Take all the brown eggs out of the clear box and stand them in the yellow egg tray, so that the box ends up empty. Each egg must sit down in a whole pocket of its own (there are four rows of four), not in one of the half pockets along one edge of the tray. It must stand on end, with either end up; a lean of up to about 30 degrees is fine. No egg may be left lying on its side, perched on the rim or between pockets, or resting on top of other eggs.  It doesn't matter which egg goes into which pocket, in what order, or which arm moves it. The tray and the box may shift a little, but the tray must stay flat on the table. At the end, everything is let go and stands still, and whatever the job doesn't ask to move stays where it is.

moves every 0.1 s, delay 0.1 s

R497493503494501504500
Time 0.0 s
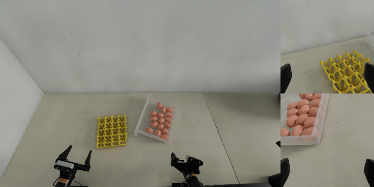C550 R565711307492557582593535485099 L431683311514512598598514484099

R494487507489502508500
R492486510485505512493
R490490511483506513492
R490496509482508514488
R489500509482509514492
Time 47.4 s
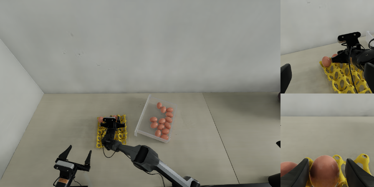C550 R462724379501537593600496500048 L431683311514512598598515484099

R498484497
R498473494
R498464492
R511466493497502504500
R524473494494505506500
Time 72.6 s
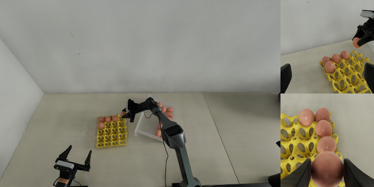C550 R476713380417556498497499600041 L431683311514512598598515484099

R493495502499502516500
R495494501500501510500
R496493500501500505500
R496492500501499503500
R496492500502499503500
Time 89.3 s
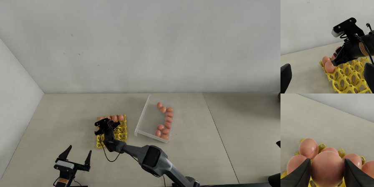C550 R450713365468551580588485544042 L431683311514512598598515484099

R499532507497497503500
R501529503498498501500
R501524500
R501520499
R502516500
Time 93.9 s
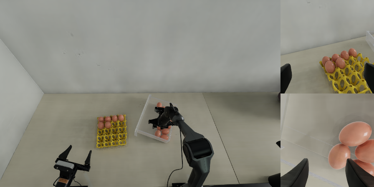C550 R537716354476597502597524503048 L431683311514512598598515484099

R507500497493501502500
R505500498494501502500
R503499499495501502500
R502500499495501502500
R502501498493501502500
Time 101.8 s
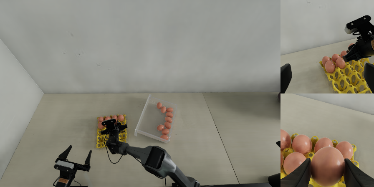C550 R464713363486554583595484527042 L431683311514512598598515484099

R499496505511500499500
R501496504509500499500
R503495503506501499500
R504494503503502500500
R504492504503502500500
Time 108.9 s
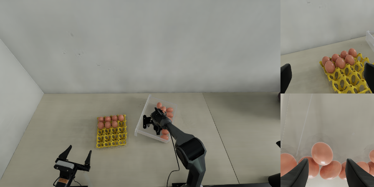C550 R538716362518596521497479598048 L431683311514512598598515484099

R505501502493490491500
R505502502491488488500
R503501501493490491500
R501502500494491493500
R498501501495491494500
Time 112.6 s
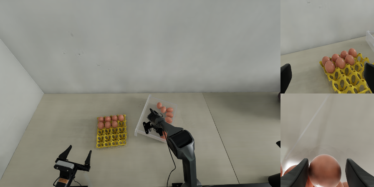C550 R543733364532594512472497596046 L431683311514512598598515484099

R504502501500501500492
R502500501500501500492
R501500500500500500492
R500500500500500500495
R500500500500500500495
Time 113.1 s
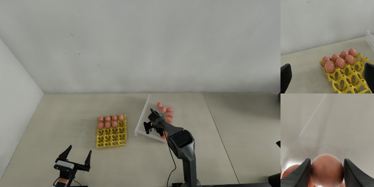C550 R544734364532594512473497596042 L431683311514512598598515484099

R500500500500500500506
hold
R500491499
R501482498
R500470498
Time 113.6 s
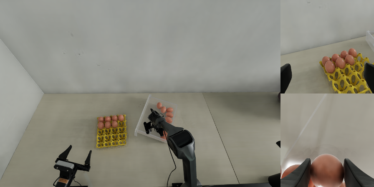C550 R544733364532594513473496596042 L431683311514512598598515484099

R500459497
R490457496500500503500
R480459495499501507500
R467467494498501512500
R459474493497501515500
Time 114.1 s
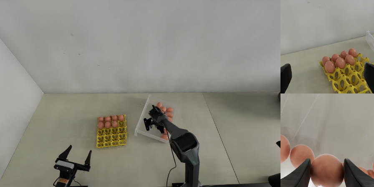C550 R542720364529595512475495597042 L431683311514512598598515484099

R454478493497501516500
R452481493497501517500
R451483492498501518500
R451485492498500518500
R450487492497500518500
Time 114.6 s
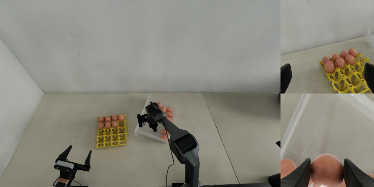C550 R526714362509599509480494598042 L431683311514512598598515484099

R448486494497500518500
R449488494497501517500
R449491492497501517500
R448492492497501517500
R448491493497501518500
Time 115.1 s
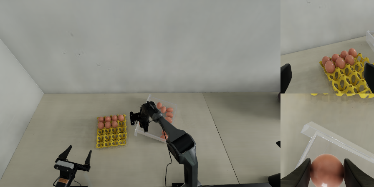C550 R508711360488599505483493598042 L431683311514512598598515484099

R447490495498501519500
R447490496498502519500
R447490496499502519500
R446491496499502519500
R446491496499502519500
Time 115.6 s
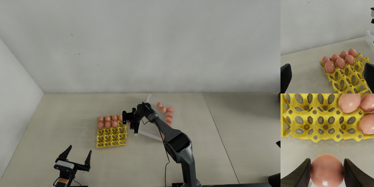C550 R490710357467594501487495599042 L431683311514512598598515484099

R447490496499501519500
R447490496498501519500
R446490496499501519500
R447490496499501519500
R447491496499502519500
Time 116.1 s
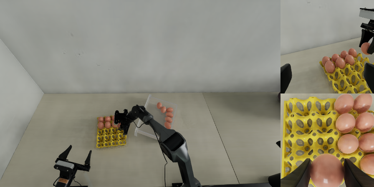C550 R471710355447585499492497600042 L431683311514512598598515484099

R447491496499502520500
R450491497499502519500
R455491497500501517500
R462491498500501515500
R468491498501501513500
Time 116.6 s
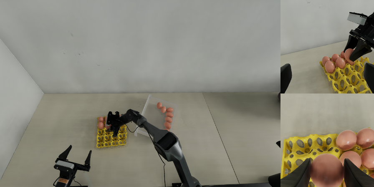C550 R453712353430571498496499600042 L431683311514512598598515484099

R474491498501501511500
R478491499501500510500
R481492499501500510500
R483493499501500509500
R484493498501501509500
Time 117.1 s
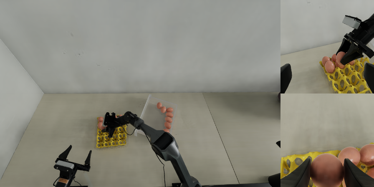C550 R446712353422562498498500600042 L431683311514512598598515484099

R486494497500500508500
R488496496500500509500
R490498497499500509500
R492497497500500507500
R494495498500500505500
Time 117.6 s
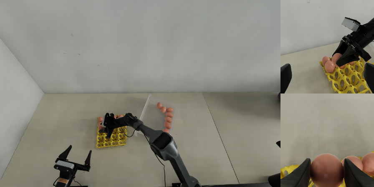C550 R442713353416554500500500600042 L431683311514512598598515484099

R495494498500500503500
R495493498
R496494497
R496493497
R497494498
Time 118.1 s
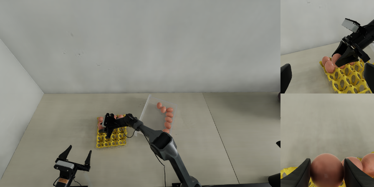C550 R442713353415553500500501600042 L431683311514512598598515484099

R497495498
R498496499
R499497499
R500497500
R500497500
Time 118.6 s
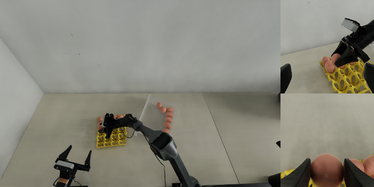C550 R441713353415553500500501600042 L431683311514512598598515484099

R500497500
R500498500
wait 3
R495509500498501500500
R489518500495503500500
R487525500494504501500
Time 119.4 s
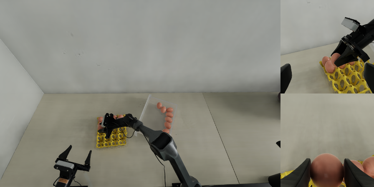C550 R440713353415552500500501600042 L431683311514512598598515484099

R488530500493504500500
R493527500495503500500
R496522502497502500500
R498515502
R499512502
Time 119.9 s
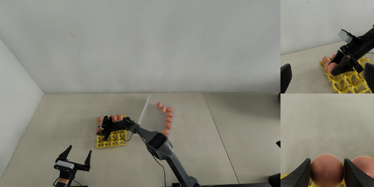C550 R437721352414552500504508600042 L431683311514512598598515484099

R499509501
R500508501
R500507501500500499514
R500507500500500499506
R500507501
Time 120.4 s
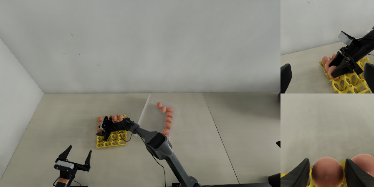C550 R437723352414551500504508600051 L431683311514512598598515484099

R500507500
R500506500
R500503500
hold
R501495501
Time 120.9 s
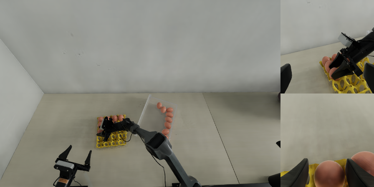C550 R437724352415552500505508600048 L431683311514512598598515484099

R502491501
R504484501
R505477501
R516474501503497498500
R528476500504493495500
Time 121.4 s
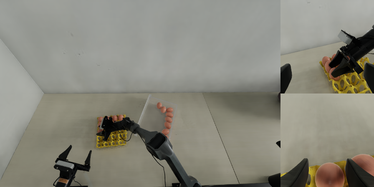C550 R438720352415553500504506600048 L431683311514512598598515484099

R541484500505491491500
R548492499505490488500
R549496498505489487500
R549498496505489487500
R549499496505489487500
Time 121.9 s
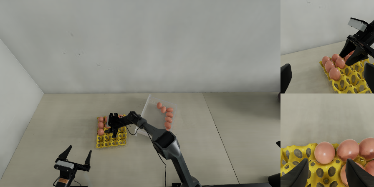C550 R452715354422562495492498600048 L431683311514512598598515484099

R549499496505490486500
R550500497505490486500
R550501497504490485500
R550501496504491485500
R551502496503491485500
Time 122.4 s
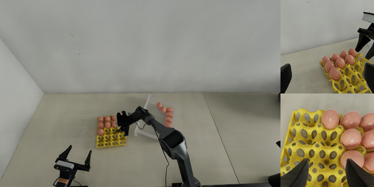C550 R470714354435576492478492597048 L431683311514512598598515484099

R551502496503492484500
R550502497503492484500
R551502497503492484500
R552502496503493484500
R552503496503493484500
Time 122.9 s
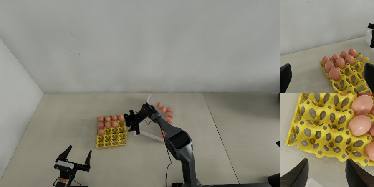C550 R490714355454588491464491593048 L431683311514512598598515484099

R552503496503493483500
R552503497503493482500
R552503497503494483500
R552503496503495483500
R553504496502495482500
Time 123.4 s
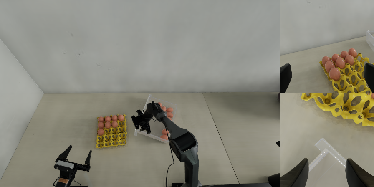C550 R509714356474596494454493589048 L431683311514512598598515484099

R552504497502495482500
R552504497502495482500
R553504496502496482500
R553503496502496482500
R550504496502497481500
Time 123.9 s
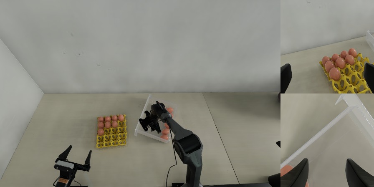C550 R525716356494600498448499585048 L431683311514512598598515484099

R544503497503497481500
R538503498503498483500
R526502498502499489500
R521501499502499489500
R518501499502499489500
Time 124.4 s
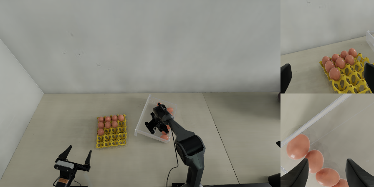C550 R539717356515599501444507583048 L431683311514512598598515484099

R518502499503500488500
R516502498503500489500
R514502498502500491500
R513502499502500492500
R513502499502500492500
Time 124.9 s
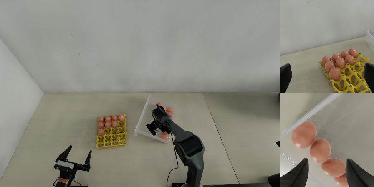C550 R545717356528596505444512582048 L431683311514512598598515484099

R513504499502500491500
R510503499502500493500
R507503498501500495500
R505503498
R504502498
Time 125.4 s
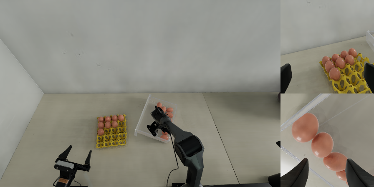C550 R547718357534594508444513582048 L431683311514512598598515484099

R504502498
R504502498
R503502499
R502501499
hold
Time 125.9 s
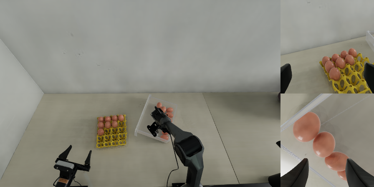C550 R548718356536593508445514582048 L431683311514512598598515484099

hold
hold
hold
R504512501
R507523501
R507523501
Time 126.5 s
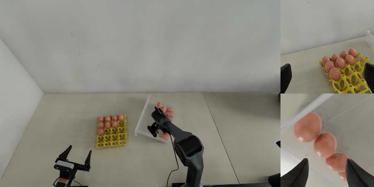C550 R548720356536593507445515582048 L431683311514512598598515484099

R507522502
R507519503
R507517502
R506513501
R505511501
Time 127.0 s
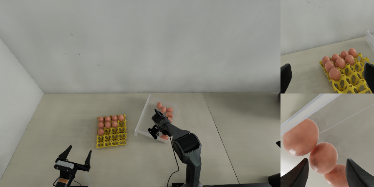C550 R550728356536593508444514582048 L431683311514512598598515484099

R505510501
R505510501
R505510500
R504508500
R503507500
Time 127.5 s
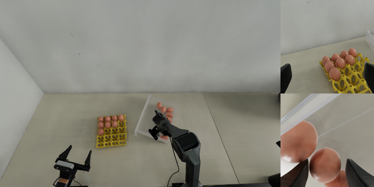C550 R551732357536593509444514582048 L431683311514512598598515484099

R503507499
R503506499
R503505498
R503504498
R502504498
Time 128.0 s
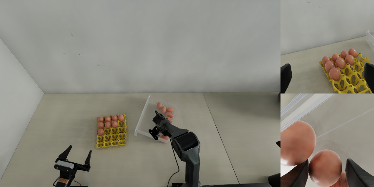C550 R552733357536593509444513581048 L431683311514512598598515484099

R502504498499501500495
R502504498499501500495
R502503498499501500492
R501502499499501500492
R500501499500501500492
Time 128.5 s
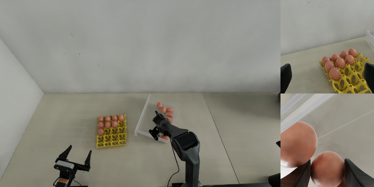C550 R552734357536593509444514582043 L431683311514512598598515484099

R500501499500500500495
R500492500499500500495
R499482501499500500506
R499470502
R498459504
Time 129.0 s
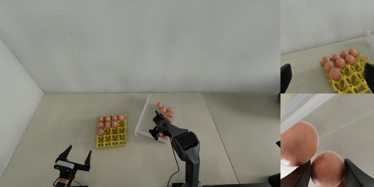C550 R552732356536593506445516582042 L431683311514512598598515484099

R489455505503503504500
R480456504505506507500
R468463502507510512500
R461469500509514515500
R455475500510516517500
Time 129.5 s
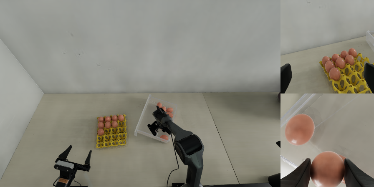C550 R545719357528596508453506588042 L431683311514512598598515484099

R453478500510517518500
R451480502511517519500
R450480503512517519500
R449481504513517520500
R449481503512517520500
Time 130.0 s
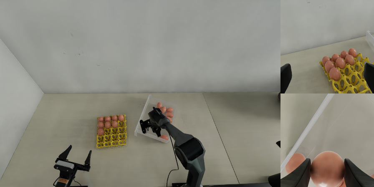C550 R530715356511599513474491596042 L431683311514512598598515484099

R450483502512517519500
R450484501511517519500
R450485501511515518500
R449485501510513517500
R450485501509512515500
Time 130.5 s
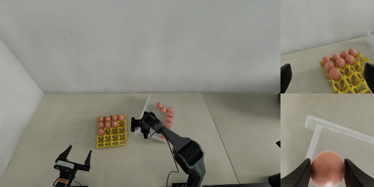C550 R512713355494597524500476597042 L431683311514512598598515484099

R450485501510513516500
R451485503511515517500
R450486505512516519500
R450487504512516519500
R451489503512516519500
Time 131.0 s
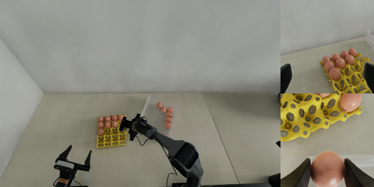C550 R493711354481591538527468591042 L431683311514512598598515484099

R451490502511516519500
R451490502511516519500
R450489502511516520500
R449487502512516521500
R449486502512515520500
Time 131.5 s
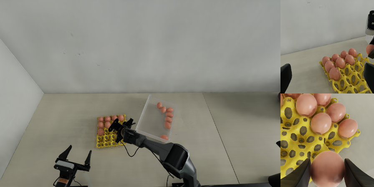C550 R476712353474580554555466576042 L431683311514512598598515484099

R462486502509510515500
R468487502508509513500
R473488502508509511500
R475488503508510511500
R478488502507508509500
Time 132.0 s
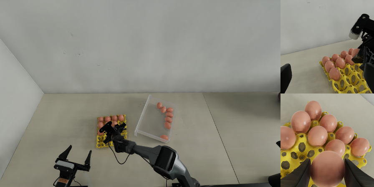C550 R462713352470569566572471563042 L431683311514512598598515484099

R481488501507507509500
R484488502507507509500
R487488502507508509500
R487488502507507509500
R488488502506506508500
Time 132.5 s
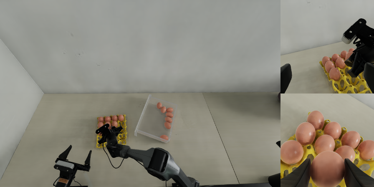C550 R456714352470562572581476554042 L431683311514512598598515484099

R490489502507507509500
R491489503508509510500
R494488503507507508500
R495486502505504505500
R496485502504501503500
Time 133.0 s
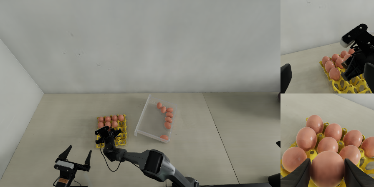C550 R454716352472556578588482544042 L431683311514512598598515484099

R496484502504500502500
R496484502504500502500
R496485502504500502500
R497487501503500502500
R498490501
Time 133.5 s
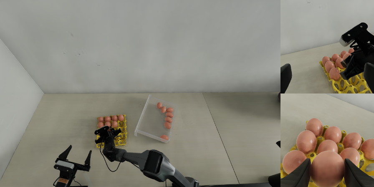C550 R454715352472554579588482543042 L431683311514512598598515484099

R499492500
R499494500
R499497500
hold
hold
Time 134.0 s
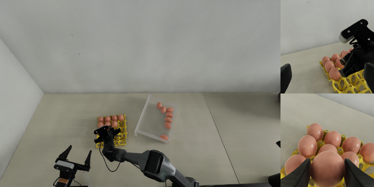C550 R453713352472553580588482543042 L431683311514512598598515484099

hold
R499510504499502502500
R498518507498503504500
R499519508498503504500
R500522506498502503500
R500522507498502503500
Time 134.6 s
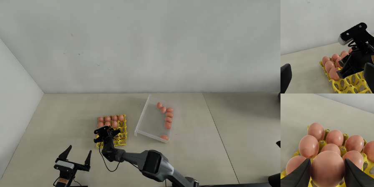C550 R452716353472552581590486541042 L431683311514512598598515484099

R499521506498501503500
R499517505
R499516503
R500515502
R500516501
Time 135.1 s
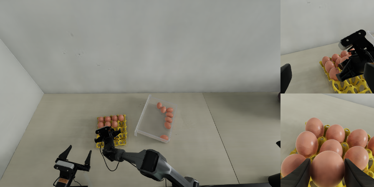C550 R452720355471552581591489539042 L431683311514512598598515484099

R501514501
R501514501
R501515501
R502515501
R502514501
